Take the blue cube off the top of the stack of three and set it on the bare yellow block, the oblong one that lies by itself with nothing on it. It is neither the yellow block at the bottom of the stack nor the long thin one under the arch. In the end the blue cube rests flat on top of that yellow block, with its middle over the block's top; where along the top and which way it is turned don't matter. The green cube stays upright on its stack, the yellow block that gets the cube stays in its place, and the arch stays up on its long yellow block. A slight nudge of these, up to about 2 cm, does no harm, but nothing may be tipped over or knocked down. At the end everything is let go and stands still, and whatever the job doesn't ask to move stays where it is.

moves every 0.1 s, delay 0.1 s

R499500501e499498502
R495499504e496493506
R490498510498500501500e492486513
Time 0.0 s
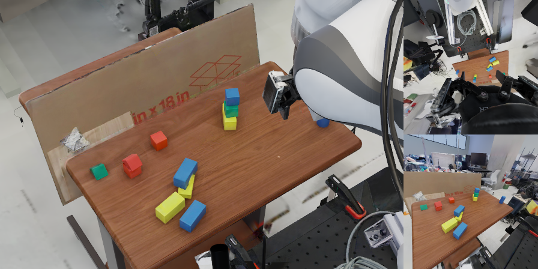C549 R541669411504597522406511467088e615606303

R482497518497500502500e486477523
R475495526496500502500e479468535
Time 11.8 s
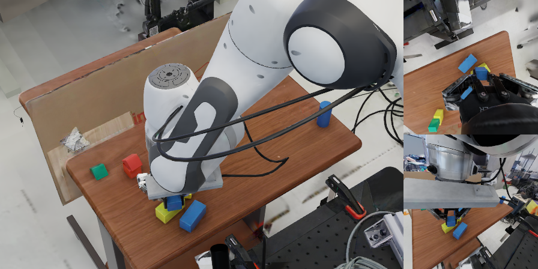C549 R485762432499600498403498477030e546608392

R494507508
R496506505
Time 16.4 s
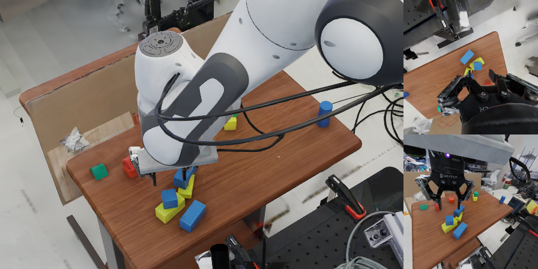C549 R484746434500600500402500478055e553600385

done
